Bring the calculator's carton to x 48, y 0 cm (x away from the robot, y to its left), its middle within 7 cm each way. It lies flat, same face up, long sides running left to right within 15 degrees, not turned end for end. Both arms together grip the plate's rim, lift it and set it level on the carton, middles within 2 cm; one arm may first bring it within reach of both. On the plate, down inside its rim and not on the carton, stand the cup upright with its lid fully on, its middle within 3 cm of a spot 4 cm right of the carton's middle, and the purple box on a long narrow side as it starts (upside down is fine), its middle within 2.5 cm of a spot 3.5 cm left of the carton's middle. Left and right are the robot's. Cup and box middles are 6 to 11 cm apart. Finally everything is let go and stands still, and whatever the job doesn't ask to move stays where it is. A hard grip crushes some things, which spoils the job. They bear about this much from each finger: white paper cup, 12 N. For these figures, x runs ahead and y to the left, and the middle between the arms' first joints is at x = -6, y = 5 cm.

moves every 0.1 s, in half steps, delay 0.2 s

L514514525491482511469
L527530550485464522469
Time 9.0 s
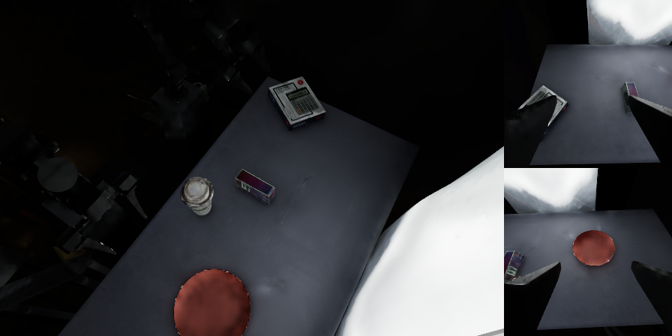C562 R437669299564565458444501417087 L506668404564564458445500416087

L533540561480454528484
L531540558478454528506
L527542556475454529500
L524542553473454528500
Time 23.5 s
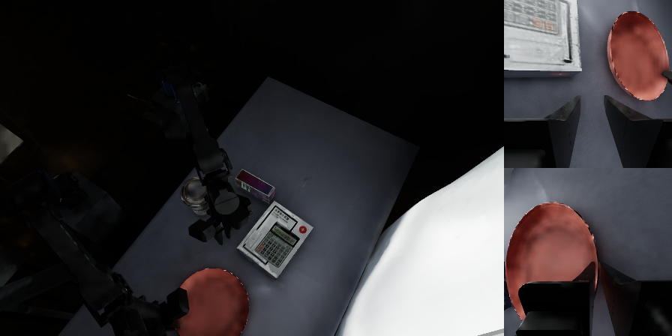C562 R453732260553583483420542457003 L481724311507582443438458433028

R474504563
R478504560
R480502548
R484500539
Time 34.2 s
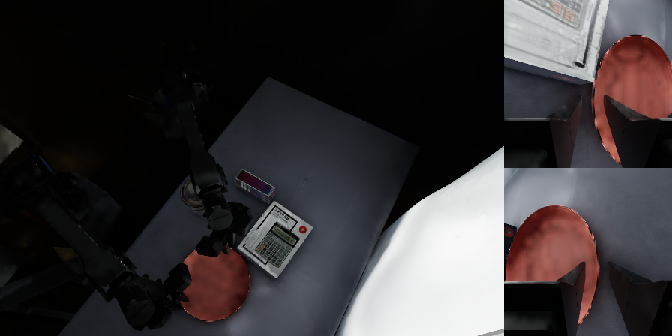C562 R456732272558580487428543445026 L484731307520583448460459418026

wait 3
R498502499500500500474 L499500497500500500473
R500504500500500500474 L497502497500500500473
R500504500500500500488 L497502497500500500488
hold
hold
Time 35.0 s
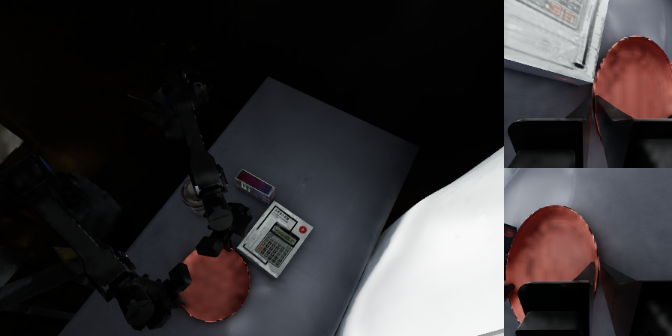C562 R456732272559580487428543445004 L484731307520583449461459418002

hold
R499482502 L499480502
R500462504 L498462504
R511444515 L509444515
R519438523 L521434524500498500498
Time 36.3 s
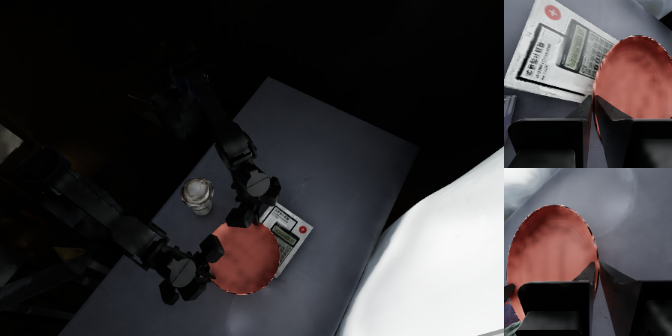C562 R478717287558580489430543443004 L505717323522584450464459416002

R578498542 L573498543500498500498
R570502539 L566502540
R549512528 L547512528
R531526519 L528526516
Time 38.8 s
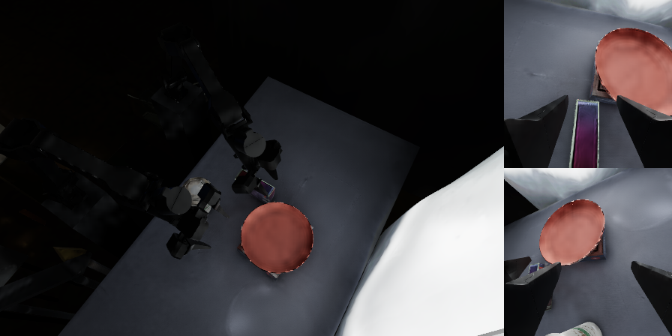C562 R477704314573567485450537422086 L512712347553574459450488414059

R404472571463476479500 L486524514505500483500
R406492572466474482500 L496514505501500492500
R411504570469474481500 L499502502
R430538560472476484500 L504494502
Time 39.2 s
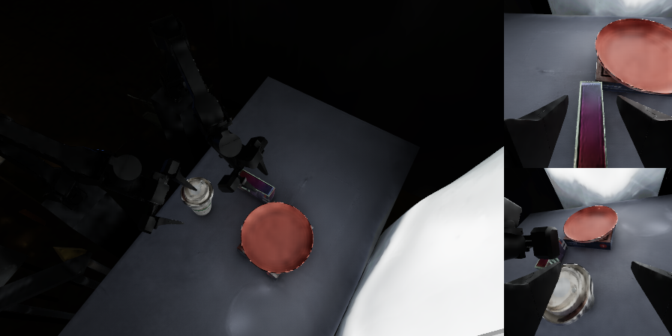C562 R458698328585551485470521407086 L506715351563568462448501415059

R448560552476478486500 L504494502
R473570539481484488500 L502496501
R491570527485488490500
R511550515490492492500 L501496498
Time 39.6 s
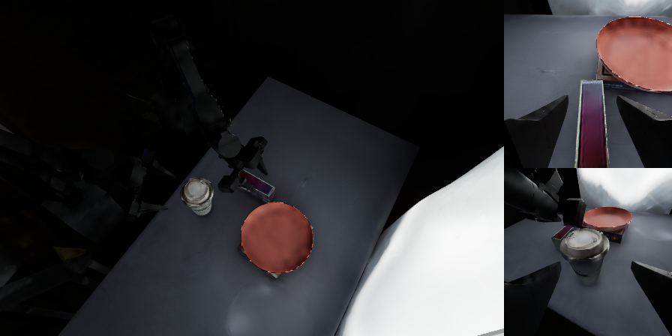C562 R445706340591540492488506401086 L506715351563568462448501415059

R526530506496496494500
R521510502
R508500501
hold
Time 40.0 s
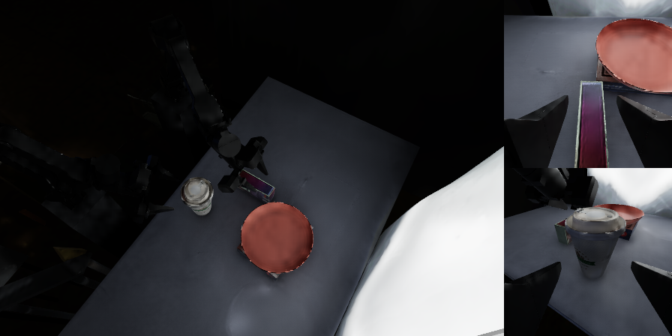C562 R447715343594535494493501400086 L507715351563568462448501415059

hold
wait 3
L497506501
L497510501
L495522502
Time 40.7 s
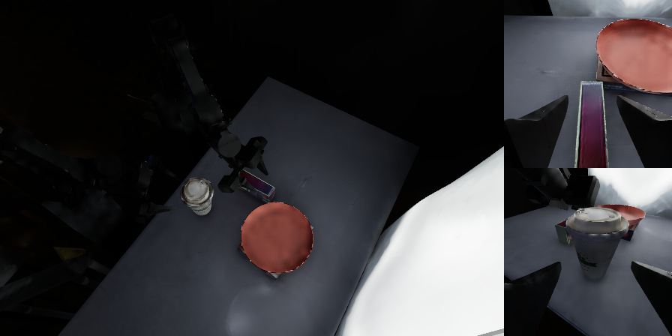C562 R448716343594535494494501400086 L507715351563567462448501415059

L494532504
L493542506
L494540504500502500500
L495530502
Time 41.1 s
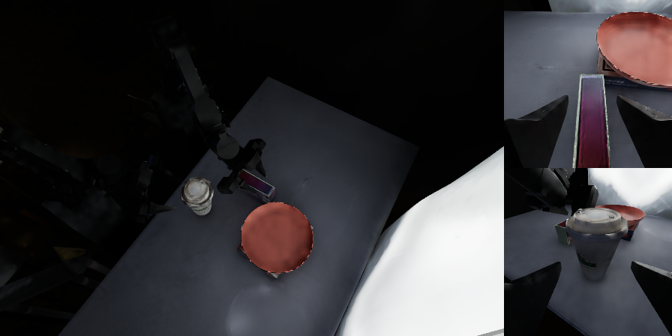C562 R448716343594535494494501400086 L505720352563567462448501415058

L495522502
L497512501
L499506502
hold
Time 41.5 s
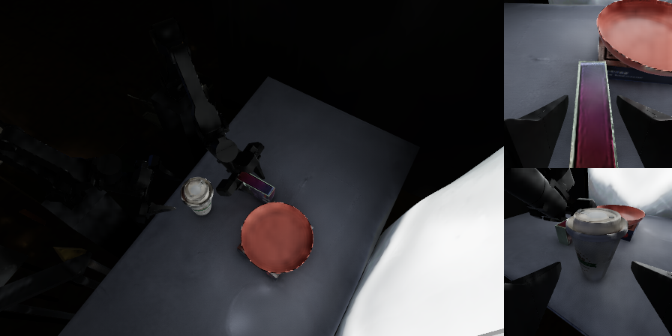C562 R448715343594535494494501400086 L504725352563567461447500415058

hold
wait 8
L500500500501500498463
L500500500500500500463
L500500500502500501478
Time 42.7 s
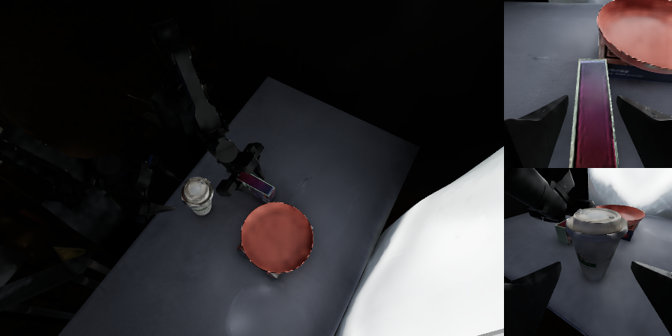C562 R448715343594535494494501400086 L504725353563567461447500415051

L500498500502500501495
L499500497500500500495
L500500500500500500495
L503470508500502500505
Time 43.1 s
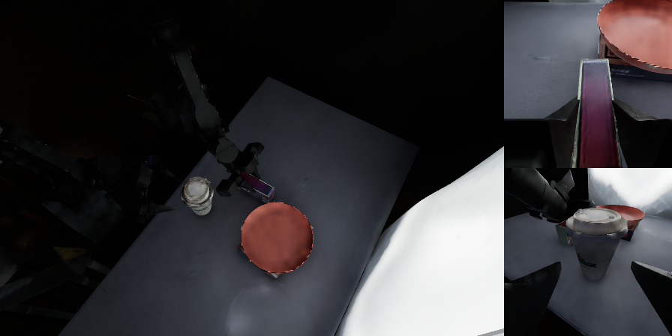C562 R448715343594535494494501400086 L504725353563567461447501415027

L508440516
L511414520500504500500
L513404520499506497500
L519418480501510498500
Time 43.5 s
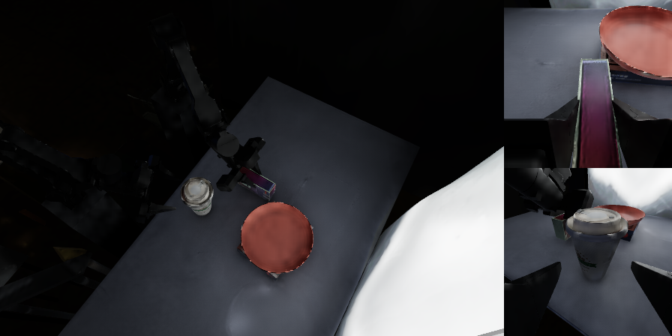C562 R448715343594535494494501400086 L505718355562568461446501416027

L527434440500510500500
L534458406498512499500
L541476394498510499500
L546490387500508500500
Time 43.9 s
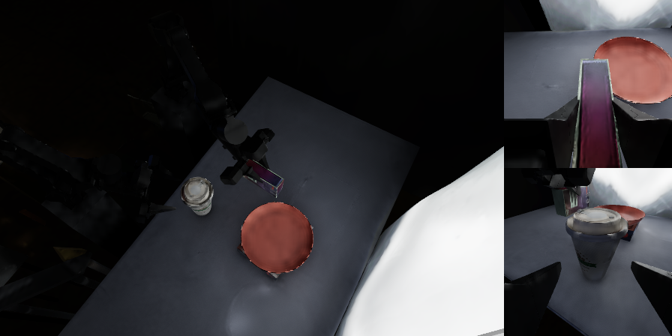C562 R448715343594535494494501400086 L510703348560567457441501419027

L546494387500506500500
L538514406
L532530422
L520542452
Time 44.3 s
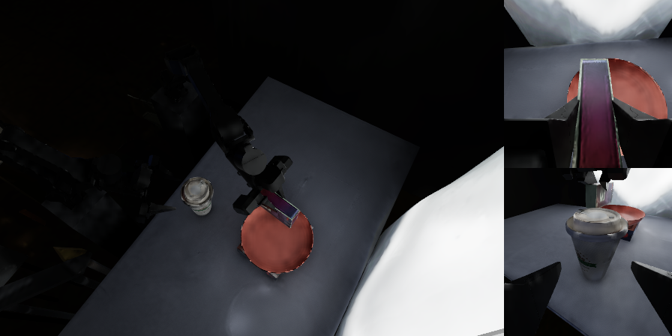C562 R448715343594535494494501400086 L519703326558568454437501422027

L511540474
L506534490
L502524494
L501512498
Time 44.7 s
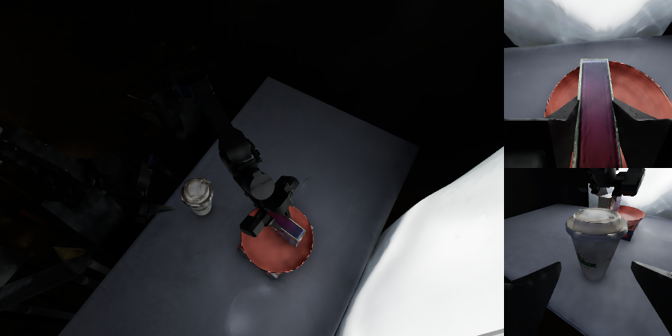C562 R448715343594535494494501400086 L523712317557568454437501423027

hold
hold
hold
hold
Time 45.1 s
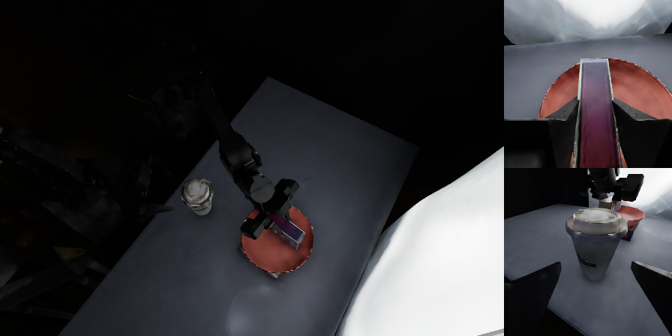C562 R448715343594534494494501400086 L523714317558567454437501423027

R510502497 L500500500498500499531
R524502495 L500498500498502499531
R542502493 L493472508495510496519
R552504493 L484438513489516491500
R557502493 L478420528483526482500
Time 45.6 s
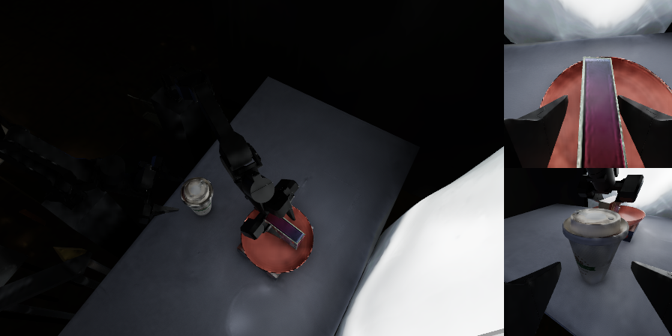C562 R451716342594535494493501400086 L523714317557567453436501423059

R554502494 L473418541483534478500
R542502498 L475440572491540479500
R529502499 L476456592501542481500
R513500499 L484480608517538494500
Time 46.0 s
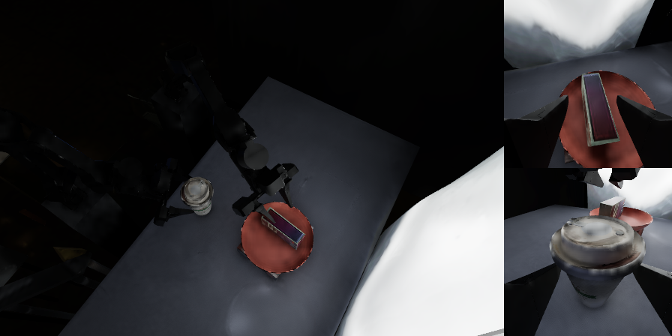C562 R461717341594535494493501400086 L519699324553556436422501437058

R505500498 L489496612531534508500
L494506616535528521500
L495514619533520526500
L496512604518504518500
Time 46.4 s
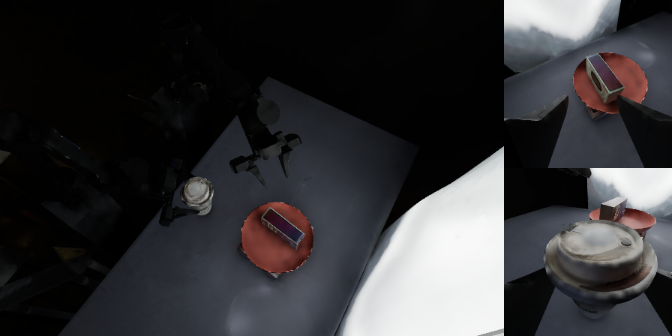C562 R464717341594535494493501400086 L516695345534565432409506459058

L499508592506492507500
L501506550500492500500
L500502515
hold
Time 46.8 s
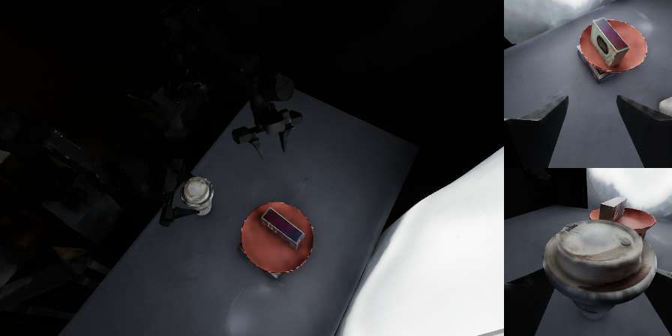C562 R464717341594535494493501400086 L515696365525575439408500462058

hold
hold
hold
hold
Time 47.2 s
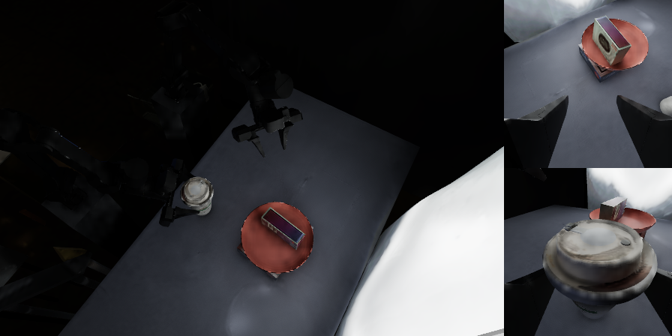C562 R464717341594535494493501400086 L515696365526575439408500461058

hold
R500502500500500500495
R500500500500500500495
R500500500500500500495
R499500502500500500495
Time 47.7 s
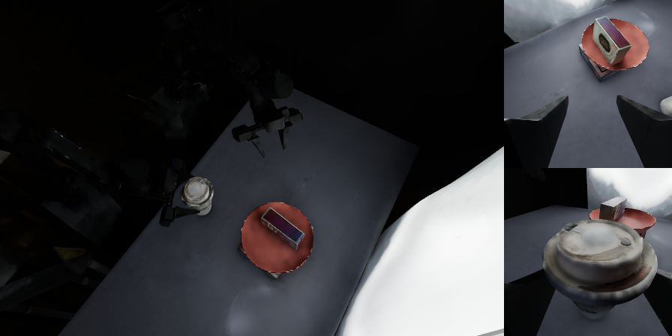C562 R464717341594535494493501400081 L515696365526575439408501461058

R500498500500500500495
hold
R500480500
R500462500
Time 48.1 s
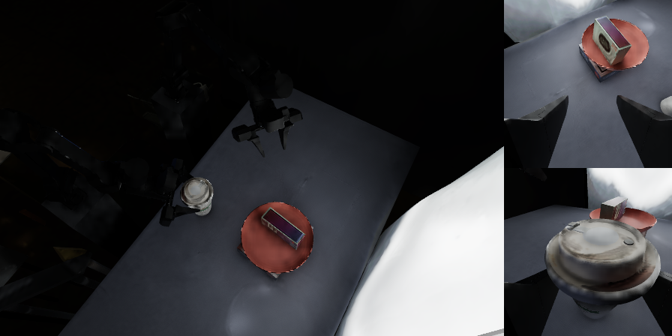C562 R464717341594535494493501400076 L515696365526575439408501461058

R500440500
R499428502
R498452499
R498484499
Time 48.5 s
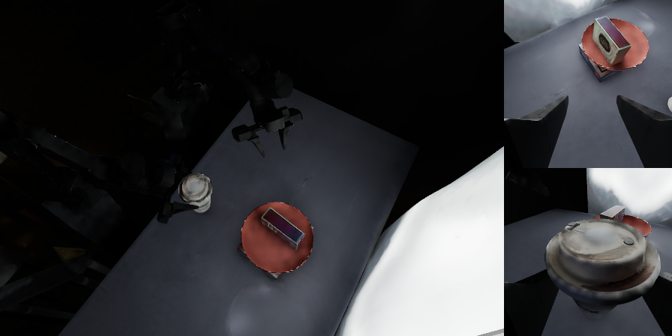C562 R464708341594535494493501400076 L515696365526575439408501461058

hold
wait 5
R513482488
R525464480500502500500
R556454458500506500500
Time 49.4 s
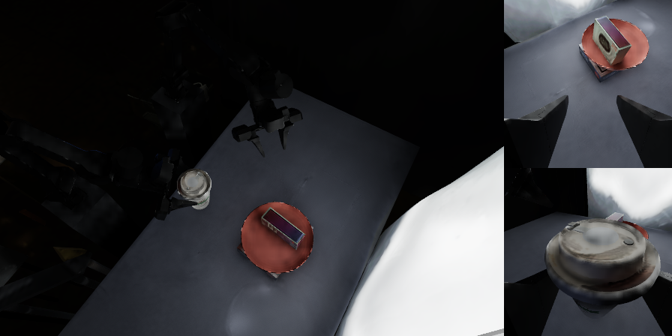C562 R465703341594535494493501400076 L515696365526575439408501461058

R578460441500510500500
R592470427500514500500
R592480427500514500500
R591490425500514500500
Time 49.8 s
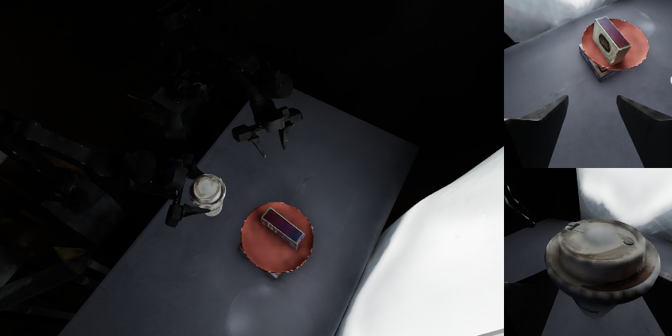C562 R477696331593535489488501401076 L515696365526575439408501461058

R589494420501514498500
R587498419500514500500
R587502419500512500500
R573516437500510500500
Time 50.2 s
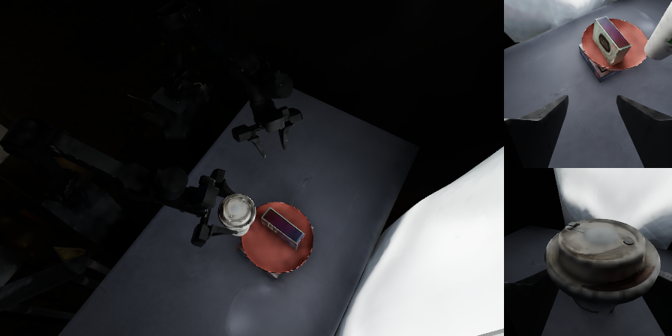C562 R495695316592535481479501402076 L515696365526575439408501461058

R557532454500506500500
R539538479
R525540491
R513532501
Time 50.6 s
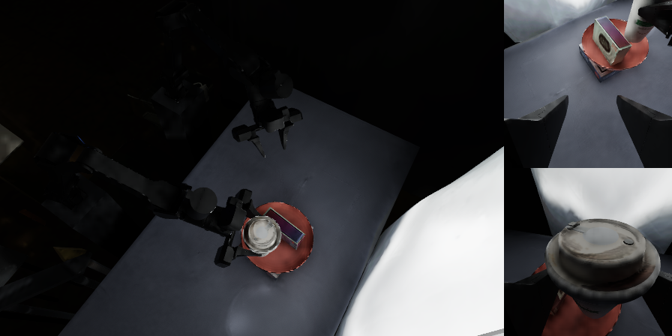C562 R509700305590535475473501404076 L515696365526575439408501461058

R507526503
R504514502
R500508500
R501502498
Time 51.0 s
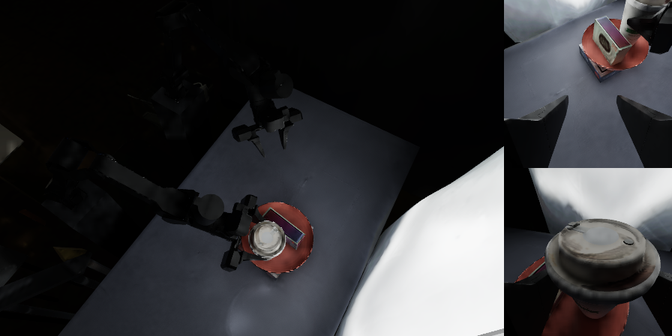C562 R511705304590535475473501404076 L515696366526575439408501461058

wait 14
R499498502500500500510
R499502502500500500510
R499500502500500500506
hold
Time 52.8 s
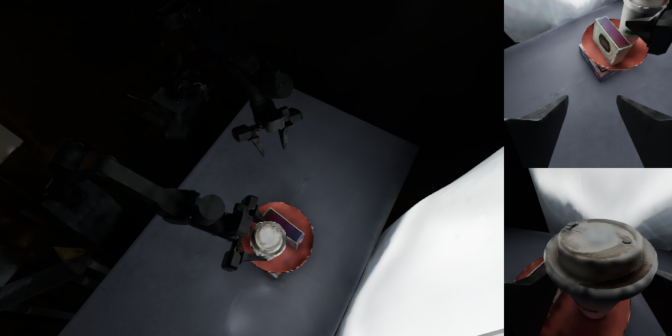C562 R512706304590535475473501404083 L515696366526575439408501461058

R471500508501500503500
R444500516500500504500
R414504526504500517500
R402500529507498526500
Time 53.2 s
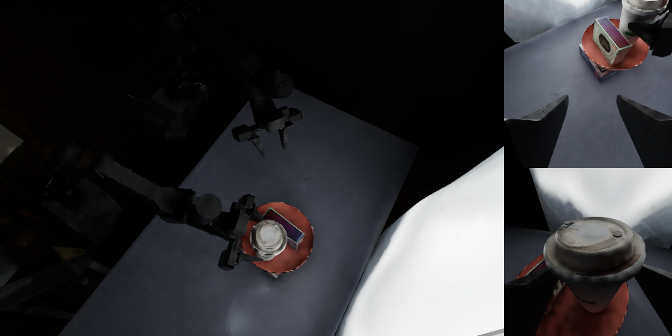C562 R508706305590536475473501404085 L515696366526575439408501461058

R402486523508498527500
R408472514507500525500
R419462508505500519500
R426458500505502515500
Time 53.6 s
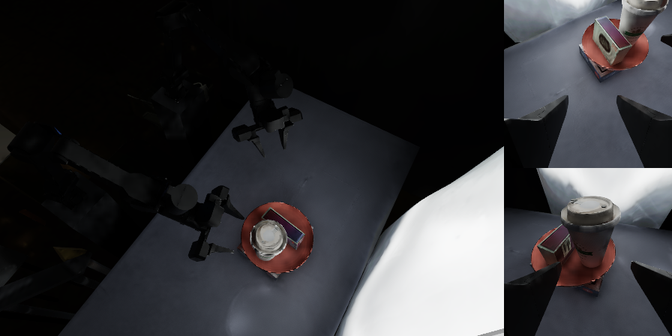C562 R489703310583551477473501404085 L515696366526575439408501461058

R458476498503502508500
R487492501
hold
hold
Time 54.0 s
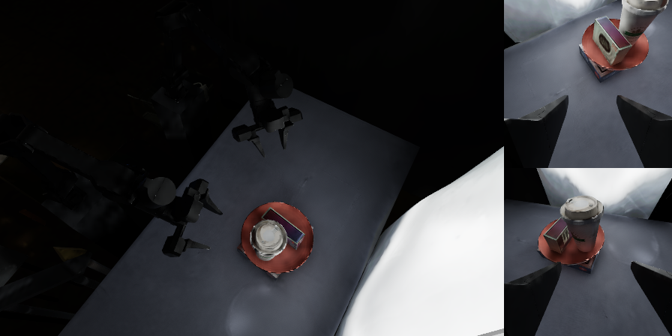C562 R478697310578558478472501404085 L515696366526575439408501461058

hold
hold
hold
hold
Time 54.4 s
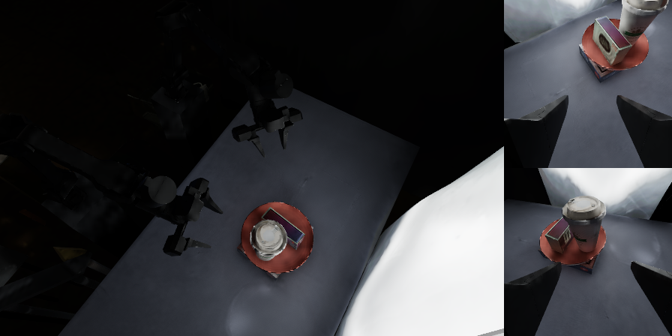C562 R478697311578558478473501404085 L515696366526575439408501461058

hold
hold
hold
hold
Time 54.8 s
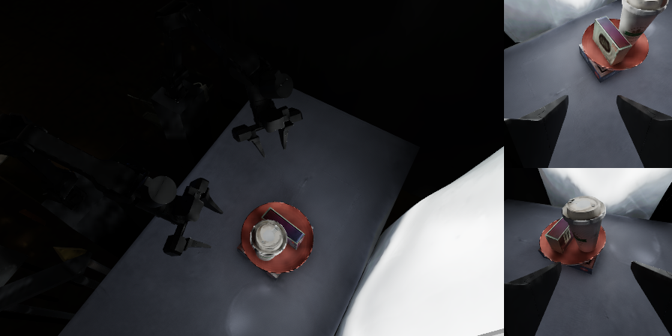C562 R478697311578558478473501404085 L515696366526575439408501461058

hold
hold
hold
hold
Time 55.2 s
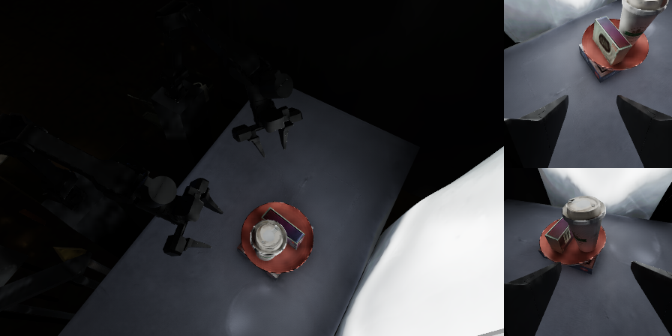C562 R478697311578558478473501404085 L515696366526575439408501461058

done
